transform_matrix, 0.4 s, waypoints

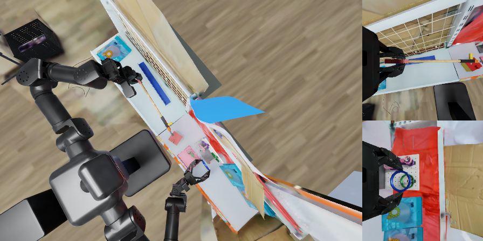R 468 -284 171, 100 5 -8, 5 -100 0, 75. L 397 374 314, 27 5 -96, -96 13 -26, 16. Camera 418 -52 1194, 6 10 -99, 84 -55 0
right matrix: 0.084 0.053 0.995 0.468 0.007 -0.999 0.052 -0.284 0.996 0.003 -0.084 0.171; gripper: 0.075
left matrix: -0.115 -0.956 0.269 0.397 -0.990 0.132 0.047 0.374 -0.080 -0.261 -0.962 0.314; gripper: 0.016

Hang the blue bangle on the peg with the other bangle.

right matrix: 0.083 0.053 0.995 0.468 0.006 -0.999 0.052 -0.284 0.996 0.002 -0.084 0.172; gripper: 0.060
left matrix: 0.081 -0.987 0.141 0.360 -0.986 -0.100 -0.131 0.409 0.143 -0.129 -0.981 0.165; gripper: 0.000
